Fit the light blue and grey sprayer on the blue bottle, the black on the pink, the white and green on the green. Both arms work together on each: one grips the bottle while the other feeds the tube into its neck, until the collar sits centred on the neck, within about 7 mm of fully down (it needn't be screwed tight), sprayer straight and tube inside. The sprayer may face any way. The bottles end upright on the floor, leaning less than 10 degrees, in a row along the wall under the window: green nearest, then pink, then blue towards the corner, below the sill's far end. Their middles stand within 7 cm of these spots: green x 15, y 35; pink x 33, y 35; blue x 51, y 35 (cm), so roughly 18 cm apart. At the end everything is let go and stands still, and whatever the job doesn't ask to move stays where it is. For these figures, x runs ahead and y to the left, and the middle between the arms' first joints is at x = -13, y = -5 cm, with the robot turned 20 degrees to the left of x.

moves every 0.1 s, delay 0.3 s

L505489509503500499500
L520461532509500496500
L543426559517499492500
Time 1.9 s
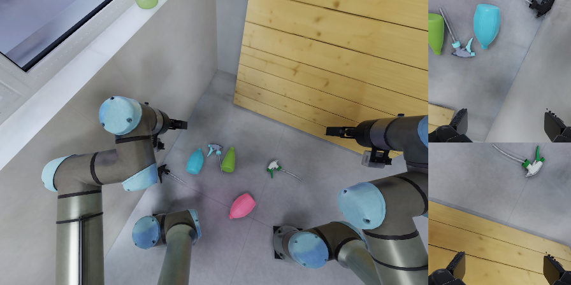C564 R601639320505588548401500511087 L452643334504589546401498511087

L562406572521500488500
L568411566520501487500
L552437544514501489500
L527470521506501494500
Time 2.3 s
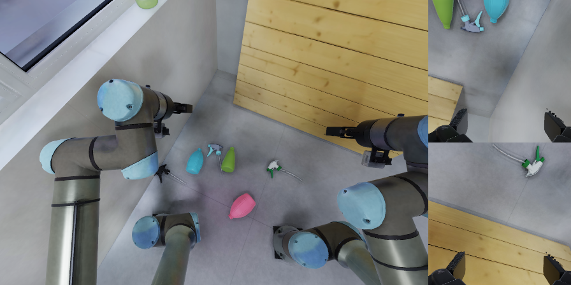C564 R601639320505588548401500511087 L462626347509581557401503511087

L507492505
hold
hold
hold
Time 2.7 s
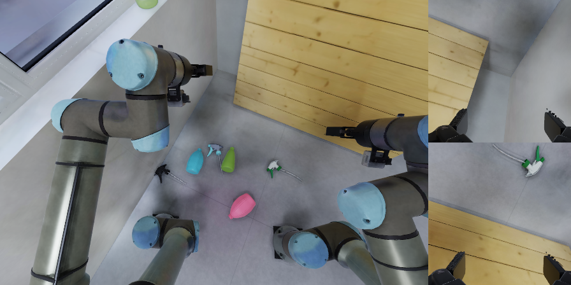C564 R601639320505588548401500511087 L478606361519570569402513513087

R499500501
R496501503499497499500
R492502506498494498500
R487503509497490498500
R483505512496488497500
R478506515494484497500
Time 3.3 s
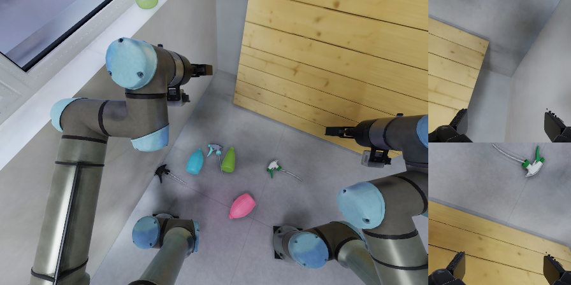C564 R600640321505588547400500509087 L478606361519570569402513514087

R474507517494481496500
R470509519493478496500
R466511520493476495500
R462513522492474495500
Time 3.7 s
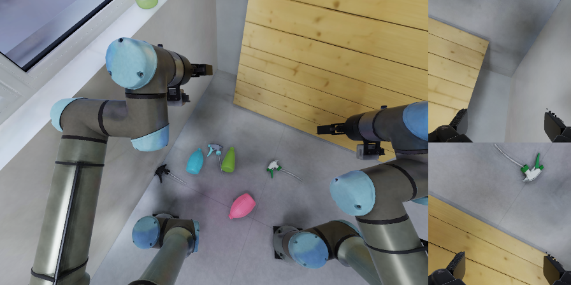C564 R593642326500591542401504489087 L478606361519570569402513514087

R459514522492472496500
R456516522492470496500
R453518522492468497500
R449520521492467497500
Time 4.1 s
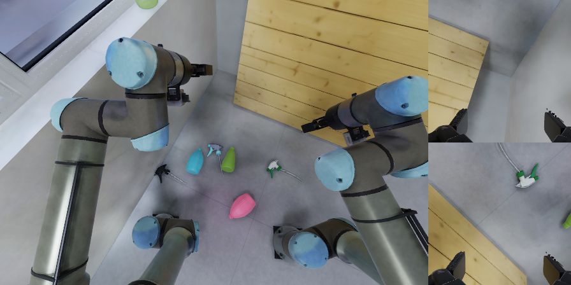C564 R580646334493595532409508458087 L478606361519570569402513514087

R447523520492466498500
R445524519492464499500
R443527518492463500500
R441528516492463501500
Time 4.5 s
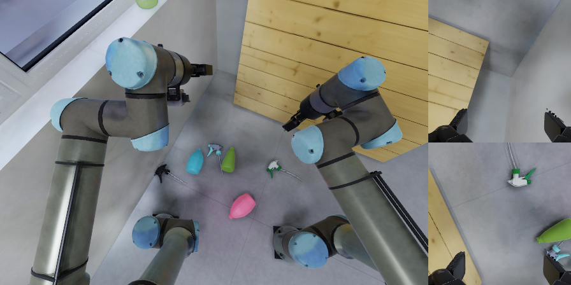C564 R565653341487597520430505429087 L478606361519570569402513514087

R440531513492463502500
R440532511493463503500
R439533509493463504500
R439534506493464505500
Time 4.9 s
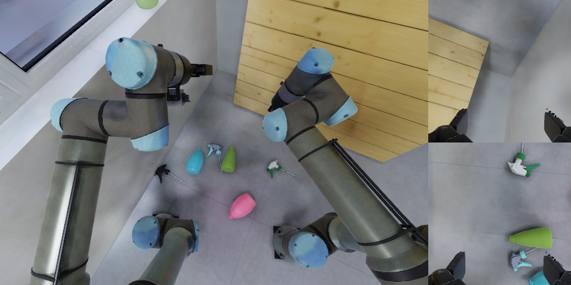C564 R544662347482598502469497405087 L478606361519570569402513514087

R440536503493465506500
R441537501493466508500
R443538499493467509500
R445538497493468509500
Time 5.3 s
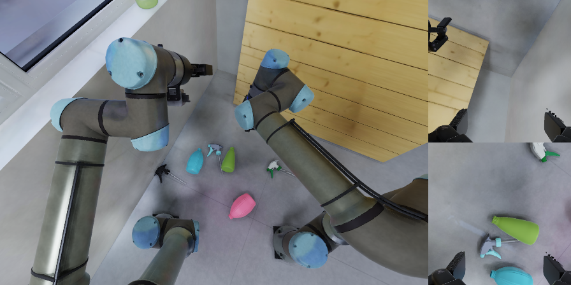C564 R520676350480596482521487403087 L478606361519570569402513514087

R447538494494469509500
R449537492494471510500
R452536490494473510500
R456536489494476510500
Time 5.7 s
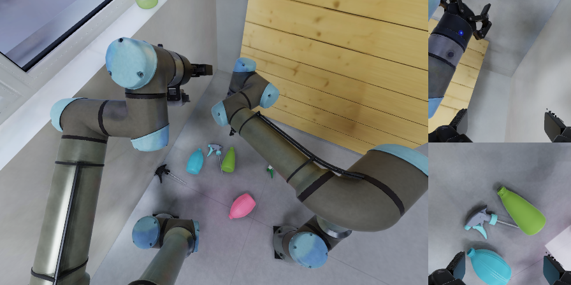C564 R502688350479592468555484418087 L478606361519570569402513514087

R459534489495477510500
R463532489495480510500
R466529489495481509500
R471527489495484508500
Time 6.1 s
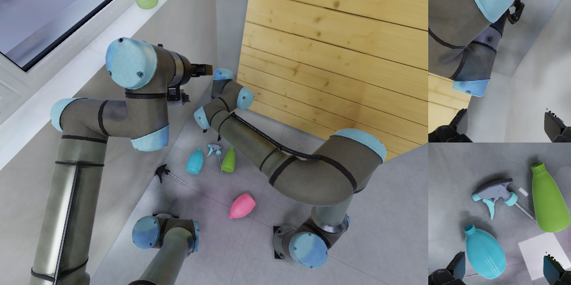C564 R485702346481587455580487442087 L478606361519570569402513514087

R475524490496486508500
R479520491497489507500
R483516493498491505500
R487512495498494504500
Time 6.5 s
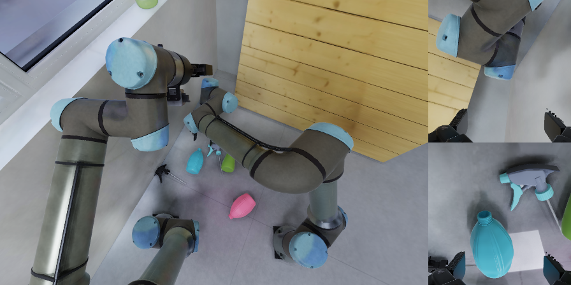C564 R473712343483582446593494463087 L478606361519570569402513514087

R493507496499496502500
R496503498
R498501500
hold
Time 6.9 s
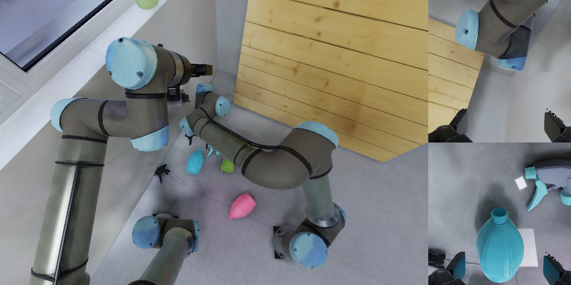C564 R468717340484580442596499472087 L478606361519570569402513514087

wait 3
R499505496
R497510493499500500500
R496514490
R496513491499500501500
R498509493
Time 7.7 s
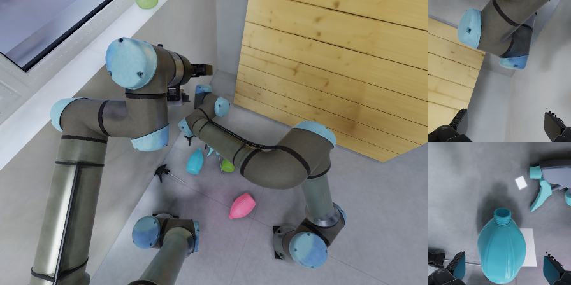C564 R467719339484579441596500474087 L478606361519570569402513514087

R498508493
R497510492
R497513490
R497513490
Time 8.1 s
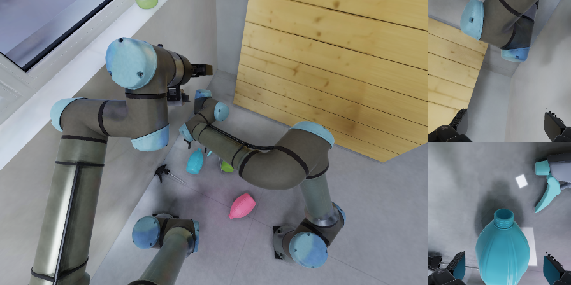C564 R466723337484579441596500474087 L478606361519570569402513514087

R498512490
R497512490
R497512490
R497513490
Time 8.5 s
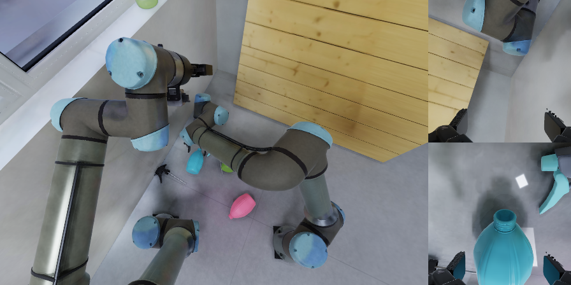C564 R465727333484579441597500474087 L478606361519570569402513514087

R498513490
R498512491
R498508493
R499507494
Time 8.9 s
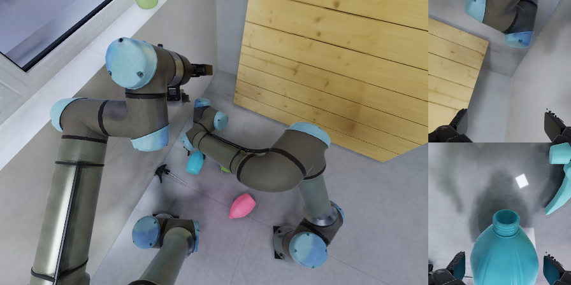C564 R464732330484579441597500474087 L478606361519570569402513514087

R499506495
R499505496
R499503498
hold
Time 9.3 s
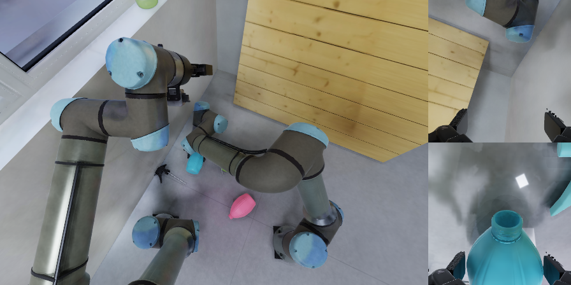C564 R463734328484579441597500474087 L478606361519570569402513514087

hold
R500501499499500500460
R500501499499500500460
R500500499500500500460
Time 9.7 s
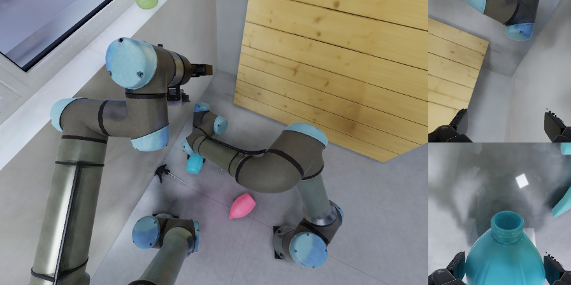C564 R463735327484579441597500474087 L478606361519570569402513514087

R500500500500500499460
R501500500500500499460
R501500500500500500460
hold
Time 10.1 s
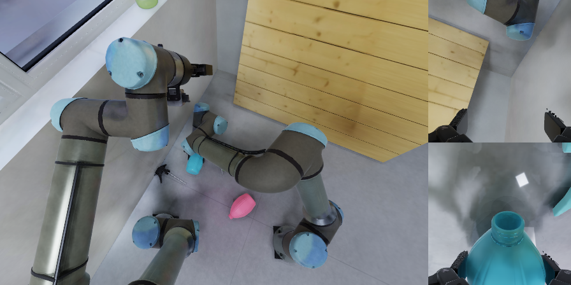C564 R463736327484578440597500474081 L478606361519570569402513514087

hold
hold
hold
R500494501
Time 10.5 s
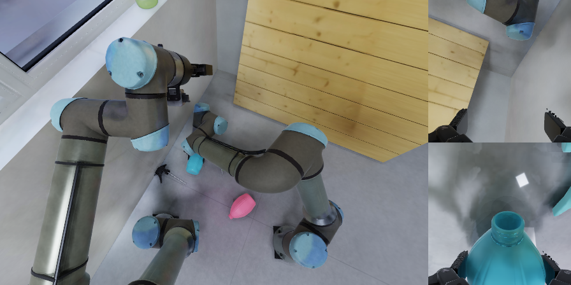C564 R463736327483578440596500474081 L478606361519570569402513514087

R500488501
R500483501
R500481501
R500481501
R500482501
R500488501
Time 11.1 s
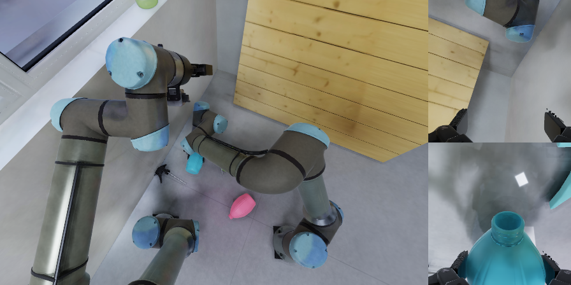C564 R463732327484578440596500474081 L478606361519570569402513514087

R500494501
R500498501
R500498501
R500498501
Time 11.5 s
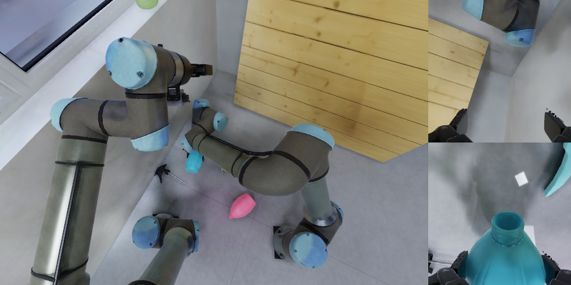C564 R463727327484578440596500474081 L478606361519570569402513514087

hold
hold
hold
hold
R500499500501499500490
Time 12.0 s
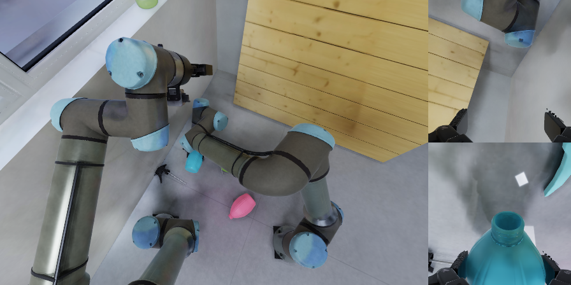C564 R463727327484579440597500474081 L478606361519570569402513514087

R502498501503497503490
R505495502506495507490
R508493503509493512490
R512489504513491514490
R515487504516489517490
R518484503519487519490
R521482503522485520490
